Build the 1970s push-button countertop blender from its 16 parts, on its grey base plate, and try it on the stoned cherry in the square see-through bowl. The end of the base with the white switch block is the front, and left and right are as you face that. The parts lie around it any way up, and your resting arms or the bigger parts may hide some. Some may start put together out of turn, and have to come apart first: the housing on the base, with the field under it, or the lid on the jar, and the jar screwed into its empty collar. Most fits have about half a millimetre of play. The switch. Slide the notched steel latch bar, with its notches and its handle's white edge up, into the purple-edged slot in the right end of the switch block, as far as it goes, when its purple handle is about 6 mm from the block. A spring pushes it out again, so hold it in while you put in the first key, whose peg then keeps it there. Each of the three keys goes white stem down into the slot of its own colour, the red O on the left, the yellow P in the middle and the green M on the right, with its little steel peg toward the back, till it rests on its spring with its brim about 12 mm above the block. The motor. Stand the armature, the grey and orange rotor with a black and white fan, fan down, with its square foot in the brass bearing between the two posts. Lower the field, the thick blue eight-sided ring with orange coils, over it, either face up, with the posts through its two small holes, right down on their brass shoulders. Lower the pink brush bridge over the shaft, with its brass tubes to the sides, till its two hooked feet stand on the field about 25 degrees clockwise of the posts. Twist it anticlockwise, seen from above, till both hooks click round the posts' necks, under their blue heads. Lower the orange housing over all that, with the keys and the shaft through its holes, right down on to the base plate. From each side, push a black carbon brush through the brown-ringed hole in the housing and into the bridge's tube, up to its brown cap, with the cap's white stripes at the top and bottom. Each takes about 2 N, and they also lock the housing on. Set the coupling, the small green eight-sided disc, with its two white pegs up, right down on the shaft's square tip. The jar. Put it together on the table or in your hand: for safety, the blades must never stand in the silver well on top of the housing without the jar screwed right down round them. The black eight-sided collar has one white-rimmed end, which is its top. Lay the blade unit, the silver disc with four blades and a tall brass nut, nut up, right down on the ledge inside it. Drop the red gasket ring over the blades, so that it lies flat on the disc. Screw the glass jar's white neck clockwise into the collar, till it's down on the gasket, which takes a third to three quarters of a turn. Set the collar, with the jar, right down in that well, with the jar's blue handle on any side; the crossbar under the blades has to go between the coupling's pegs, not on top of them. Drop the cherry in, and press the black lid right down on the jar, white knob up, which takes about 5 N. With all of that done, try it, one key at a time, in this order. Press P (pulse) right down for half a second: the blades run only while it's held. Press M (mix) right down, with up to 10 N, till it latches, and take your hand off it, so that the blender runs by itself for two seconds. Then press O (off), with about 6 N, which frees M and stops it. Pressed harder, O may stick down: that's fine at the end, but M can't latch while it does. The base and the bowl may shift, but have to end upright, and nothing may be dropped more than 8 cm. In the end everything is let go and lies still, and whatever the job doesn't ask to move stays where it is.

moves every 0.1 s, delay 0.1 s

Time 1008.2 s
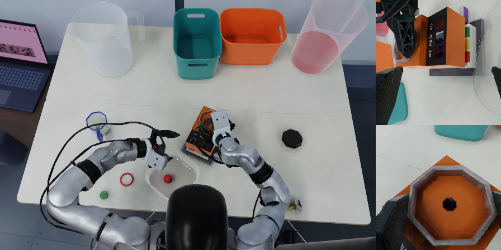C566 R522716354471551581594500534072e567702289 L496710327581553526472572437080e432673280

R500506500
R499512500500499500490
R499512500
R500508501
R501506501
R501505501
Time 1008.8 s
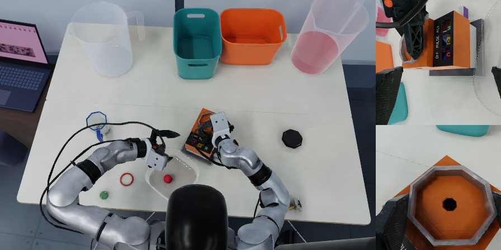C566 R522720354470551580594500535072e567704288 L496710327581553526472572437080e432673280

R500505500
R500505500
R500508500
R501510501
R501510501
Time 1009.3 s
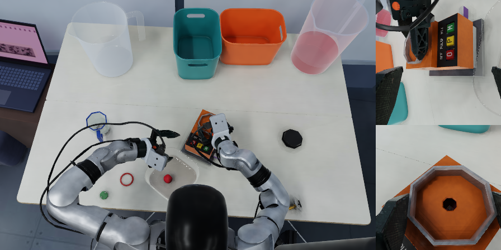C566 R522723354470551580594501535072e567705287 L496710327581553526472572437080e432673280

R501507501
R500505501
R500506500
R501506500
R500505500
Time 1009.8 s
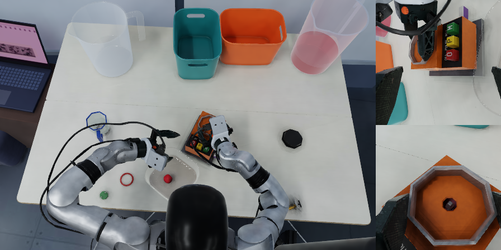C566 R522726354470551580594500535072e567706286 L496710327581553526472572437080e432673280

R500505501
R501505500
R501503500
R501503500
R501503500
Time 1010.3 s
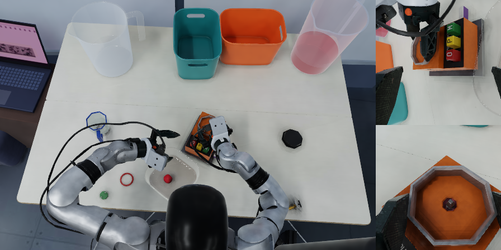C566 R522727354470551581594501535072e567707286 L496710327581553526472572437080e432673280

R501503500
R501503500
R501503500
R501503500
R501503500
R501503500
R501503500
R501503500
R501503500
R501503500
R500502500
R500500500500500500490
R500500500500500500514
R500500500500500500510
R500501500500500500507
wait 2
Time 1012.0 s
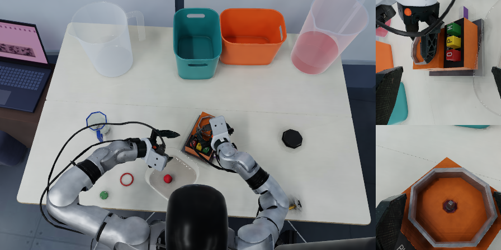C566 R522727354470550581594501535080e567706286 L496710327581553526472572437080e432673281

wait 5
R502491497 L495502510496493501500
R503481494 L490503521492486502500
R502472487501495498500 L484505527489481501495
R501469482502491497500 L480507527487480501495
R500477479504485493500 L476508524487480501489
R498486478505482491500 L475507521487480501492
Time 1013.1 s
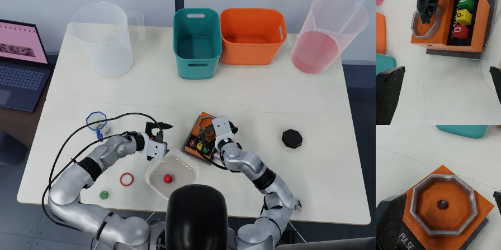C566 R524719350468549581592494540080e571703285 L491712335573559535485563423075e433673282

R497492479506479490500 L472507517486480502489
R499495481507480489500 L471507513486481502493
R500498483507480488500 L470507510486481501490
R499498483506480489500 L468508507486481501493
R500498484506480489495 L468508504486481502491
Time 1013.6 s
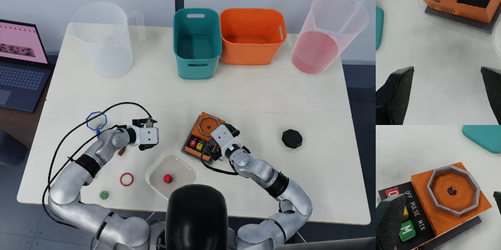C566 R524716342452550572573477564080e579696281 L479716342560570540507545411059e433672282

R501499484506480490495 L468509502486481502494
R501500484505479490493 L469510499486481502492
R501500485505479490500 L469510498486480501494
R501500485505479490495 L470511496486480501491
R501499485505479490500 L471512494486481501494
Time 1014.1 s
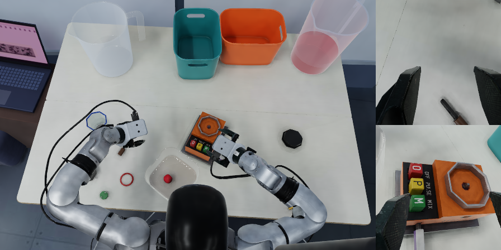C566 R524716334440554558545463581072e584690276 L467721342546580539532526409046e433671281

R502500486505479490495 L473513493486481502492
R503501487504479490500 L474513492486481502494
R504501488504479490495 L477514492486480501494
R505502488504479491500 L479516491486481501500
R505503488504479491495 L481517492487480501500
